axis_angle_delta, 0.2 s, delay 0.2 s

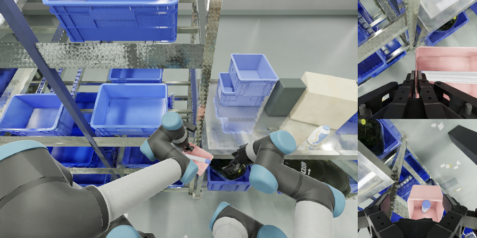R 304 -160 231, 24 34 -91, -80 60 2, 85. L 411 34 165, 16 -20 -97, -58 -81 7, 3. Camera -74 65 946, 66 0 -75, 0 -100 0

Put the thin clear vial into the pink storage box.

right position: 0.0 0.0 0.0; gripper: 8.5
left position: 0.6 16.8 0.2; rotation: 0.25 0.95 0.18 6.4; gripper: 0.0
